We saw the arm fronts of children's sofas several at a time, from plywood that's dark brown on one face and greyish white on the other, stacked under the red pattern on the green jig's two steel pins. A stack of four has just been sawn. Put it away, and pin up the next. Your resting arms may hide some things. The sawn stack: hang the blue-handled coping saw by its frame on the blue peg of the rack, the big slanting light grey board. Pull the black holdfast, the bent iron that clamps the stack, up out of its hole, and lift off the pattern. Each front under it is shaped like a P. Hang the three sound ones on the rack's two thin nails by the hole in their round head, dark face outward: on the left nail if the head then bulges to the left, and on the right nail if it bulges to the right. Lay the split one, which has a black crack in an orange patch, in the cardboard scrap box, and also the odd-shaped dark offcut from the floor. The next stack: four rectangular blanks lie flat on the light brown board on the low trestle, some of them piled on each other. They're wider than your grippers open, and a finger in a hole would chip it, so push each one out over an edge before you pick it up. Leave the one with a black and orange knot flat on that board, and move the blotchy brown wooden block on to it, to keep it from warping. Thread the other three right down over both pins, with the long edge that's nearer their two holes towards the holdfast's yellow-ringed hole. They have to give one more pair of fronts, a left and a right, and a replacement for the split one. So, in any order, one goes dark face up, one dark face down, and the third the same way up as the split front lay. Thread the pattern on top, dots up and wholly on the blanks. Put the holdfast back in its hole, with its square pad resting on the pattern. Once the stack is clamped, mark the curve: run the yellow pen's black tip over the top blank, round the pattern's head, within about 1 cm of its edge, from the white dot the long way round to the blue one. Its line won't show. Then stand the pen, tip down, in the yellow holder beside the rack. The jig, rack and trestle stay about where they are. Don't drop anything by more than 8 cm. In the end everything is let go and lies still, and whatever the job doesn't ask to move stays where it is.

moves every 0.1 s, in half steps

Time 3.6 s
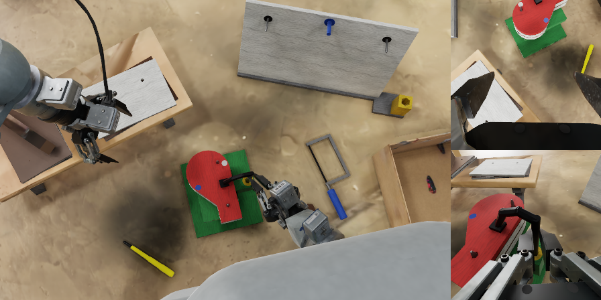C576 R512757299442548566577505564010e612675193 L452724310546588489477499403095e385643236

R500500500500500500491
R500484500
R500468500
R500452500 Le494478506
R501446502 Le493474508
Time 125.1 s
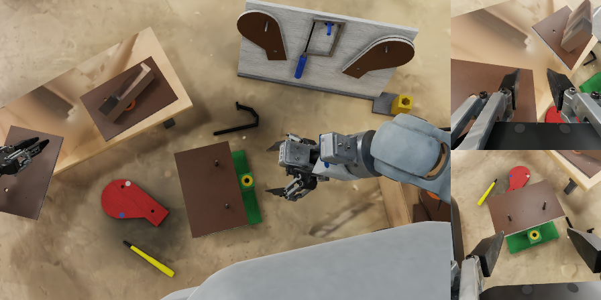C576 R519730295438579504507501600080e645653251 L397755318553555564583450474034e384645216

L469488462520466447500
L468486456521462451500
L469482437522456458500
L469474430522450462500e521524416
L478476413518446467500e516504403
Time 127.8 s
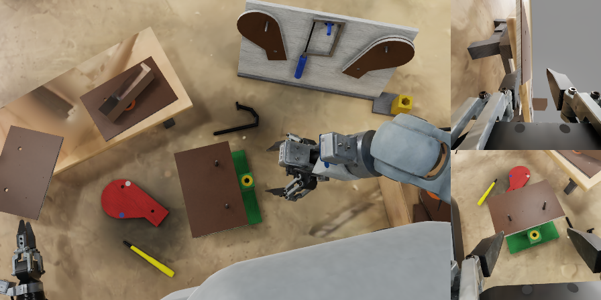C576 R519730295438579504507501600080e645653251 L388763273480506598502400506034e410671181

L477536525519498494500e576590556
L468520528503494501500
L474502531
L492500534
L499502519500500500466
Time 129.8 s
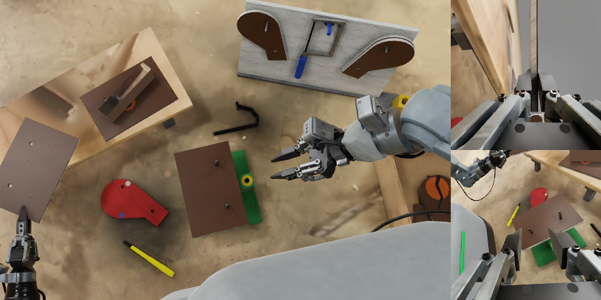C576 R522721294423562486509532594035e648647251 L392751281495496600506400497008e408668179

R531474514461510525500 L599424515509550520492
R529472514461510525500 L599428517508554523492
R528472512461510525500 L608436516507556524492
R525472511460510527500 L611438517507556524492e460454518
R522478510466510522500 L612440519508556523492e465460520
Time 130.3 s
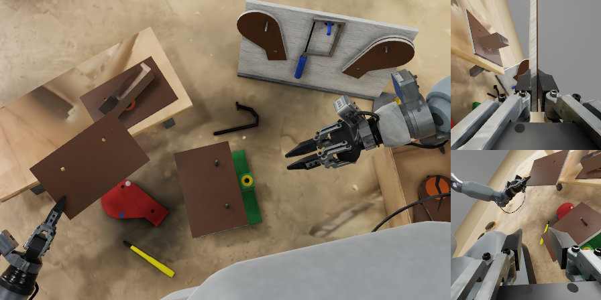C576 R528711295409533474502565576035e647648251 L419734284545495589523404483008e396655182

R518486508474508515500 L608440519510554522492
R510494501486504508500 L607446522508556523492
L612450519507558521492
L612450519508556523492
L610450520508556523492
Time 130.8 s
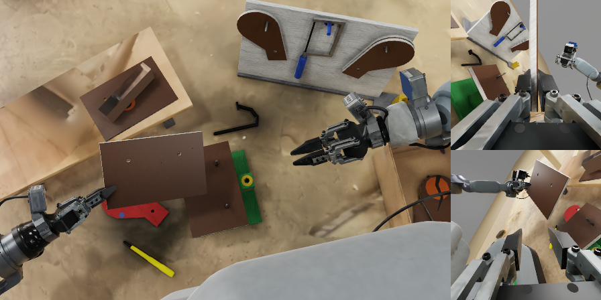C576 R530709297407525474500573568035e647649250 L447723288583505555530412464008e388647192

Re503492510 L612450519508558523492
Re502490511 L611452521510556522492
L612452523510556522492
L616452521510558522492
L592456519509546516492
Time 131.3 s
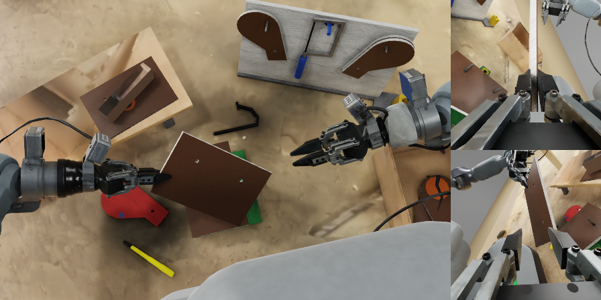C576 R530709296406524474500574568035e647648251 L477712291596526503523421443008e387653208

L569464516508532509492
L533486506503516505492
L515490503e498496517
Le495492507
hold
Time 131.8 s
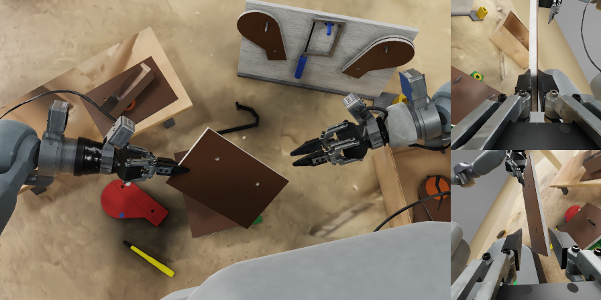C576 R530709296406524474500574568035e646649252 L483709293595530493519424439008e388656216

hold
hold
R483510503495492507500
R465520504493484516500
R447528505490484519500
R444532507489484518500
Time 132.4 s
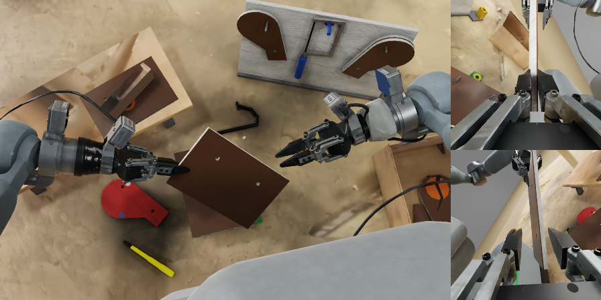C576 R524712296407514465487575564035e639661256 L484709293595529493519423439008e388656216

R448522498493490511500e455544542
R456512491e483512526
R465508483
R464502481
R477498488499498503465
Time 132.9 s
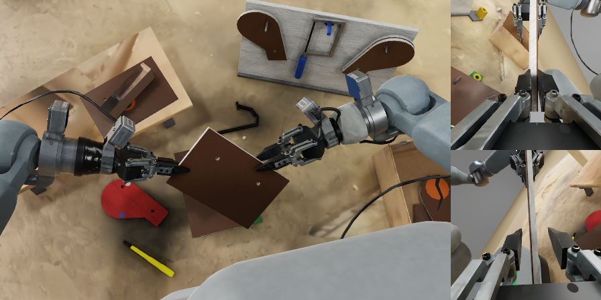C576 R513716294408509461481577562029e632668261 L484709293595529493519423439008e388656216

R491498492498498501465
R498498497500500500477
R499500498500500500493
R499500498500500500493
R499500498500500500493
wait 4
L500500500500500500523
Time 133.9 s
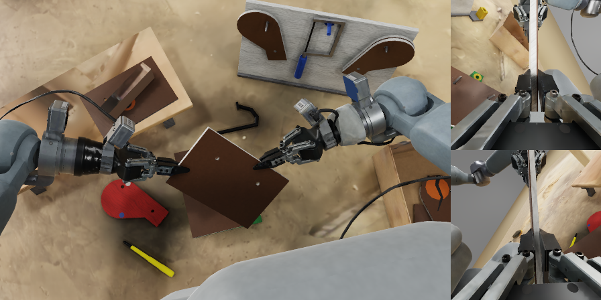C576 R512716294409509461481577561008e632668261 L484709293595529494519423439008e388656216

L500500500500500500523
L500500500500500500519
L500502500500500500505
hold
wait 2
L478494501
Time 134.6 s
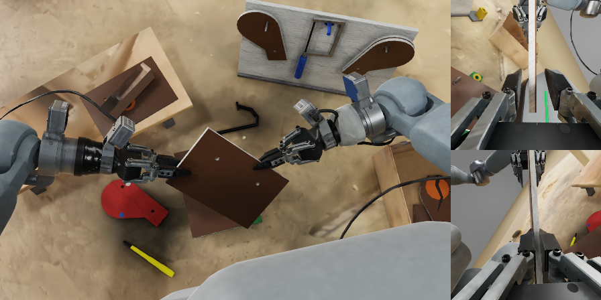C576 R512716294409509461481577561008e632668261 L484709293595529493519423439030e388656216

L455488503
L427484510
L416478511502500503500e475448505
Re506486515 L431476508528506512540e474438499
Re507484517 L452478500548514519540
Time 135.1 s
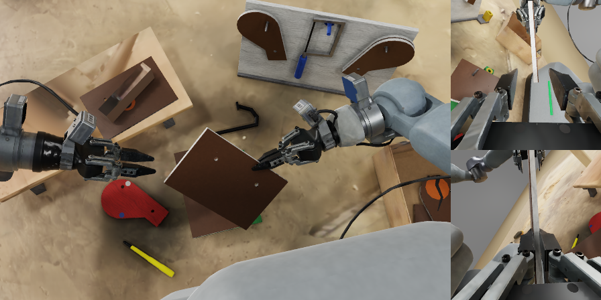C576 R512715293409508460480577561008e632667261 L467704293594534494520432429050e384645215

R511518507495514499493 L488486491554520522539
R515528514489528502493 L508498493554518526520
R521554525474544499493 L537522488551516533509
R518568543460554498493 L556544484550514538500
R500578560447546496493 L565560472543514542500
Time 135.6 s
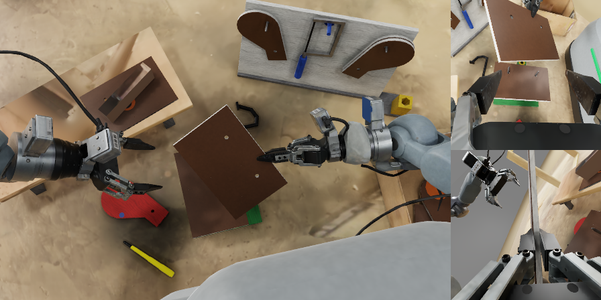C576 R514725301400503491499589545008e633669252 L471712293577563505523480405079e381637210

R477576576438534496493 L559574462537512544500
R464586583442538503493 L543566462522510534500
R464602578449544508493 L527552463508506526500
R471598546461538508493 L513526483503502514500
R483582531473532506493 L512504489
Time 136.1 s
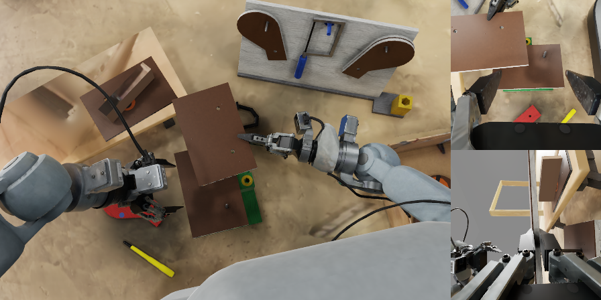C576 R505745318403499524499600502008e618684247 L478725287560579512520499402079e381638209

R496546521489518502493e479514503
R500520504e499498514
R503504505
R501500506
R500502504
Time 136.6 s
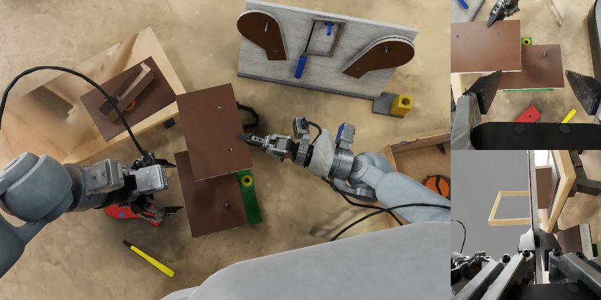C576 R505749319404499529499600499008e616686246 L478725287560579512520499402079e381638209

R500502504
hold
hold
hold
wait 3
R498500469
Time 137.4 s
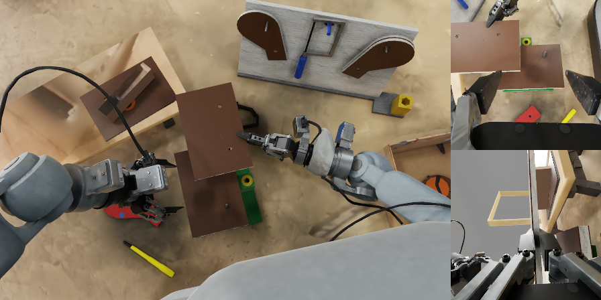C576 R505749319404499529499600500008e616685246 L479725287560579512520499402079e381638209

R495498436
R492500417
R489498421
R492496431
R493496432
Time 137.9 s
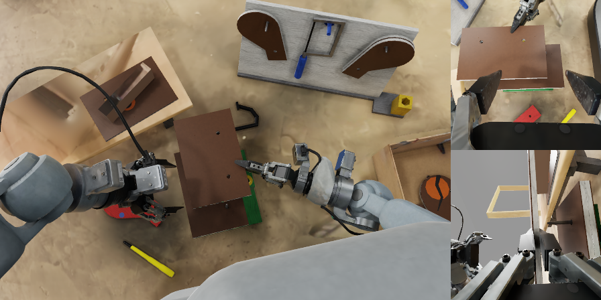C576 R504749303404500529500600500008e620683238 L478725287560579512520499402079e381638209

R494498441
R492498447
R494498457
R495498464
R496500472
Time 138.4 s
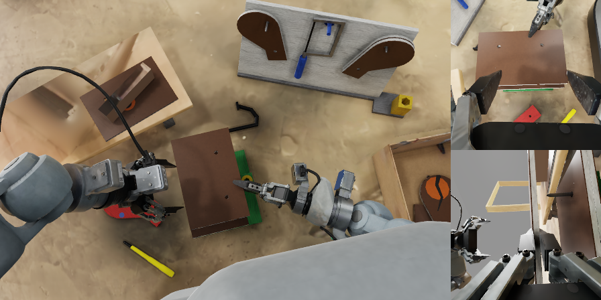C576 R503749293404500529500600500008e622682233 L478725287560579512520499402079e381638209

R498502476
R497504483
R497504486
R497506490
R498506492
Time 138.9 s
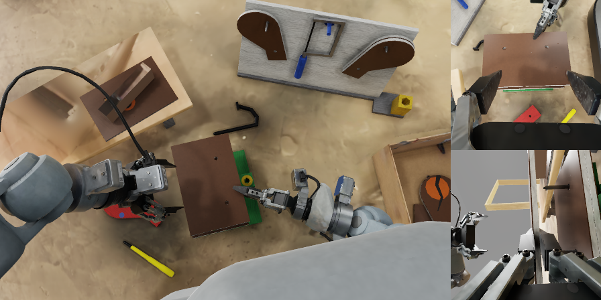C576 R503751290404500529500600500008e622682232 L478725287560579512520499402079e381638209

R497504495
R496500498
R496498498
R496496498
R496498498
hold
R502508499
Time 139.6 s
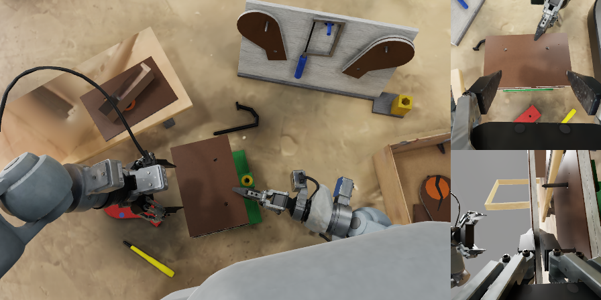C576 R503751289404499529499600499008e621683232 L478725287560579512520499402079e381638209

R505516501
R506520503
R504516502
R500512500
R500512500
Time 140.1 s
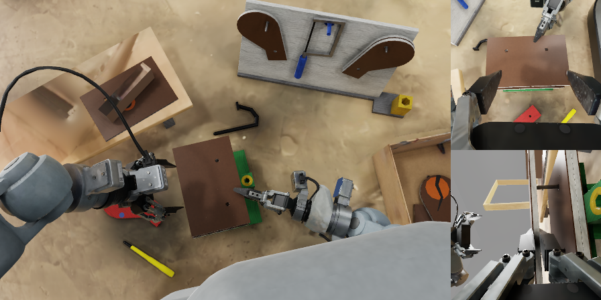C576 R503755290404499529499600500008e619684232 L478725287560579512520499402079e381638209

R500512500
R500514500
R500514500
R500514500
R502508499
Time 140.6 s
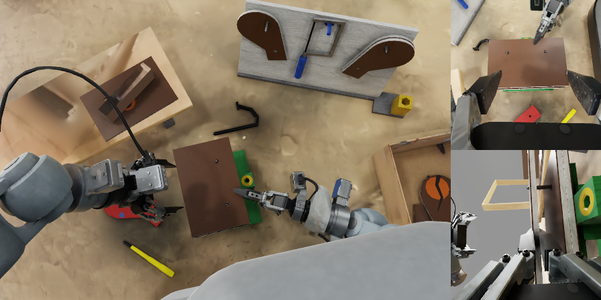C576 R503757290404499529499600500008e617685233 L478725287560579512520499402079e381638209

hold
hold
hold
R500516500 L481520499501504502515
R500530500 L464540498500510504515
